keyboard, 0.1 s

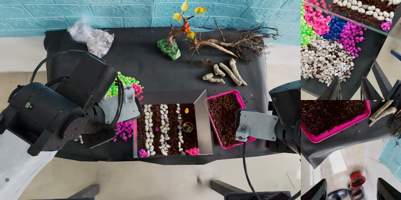R 307 503 77, 23 91 35, 1 -36 93, 56. L -98 510 72, 15 99 8, 40 1 -92, 24. Camera 729, 1 97 24, 100 -1 0

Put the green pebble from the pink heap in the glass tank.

L> a6 r1
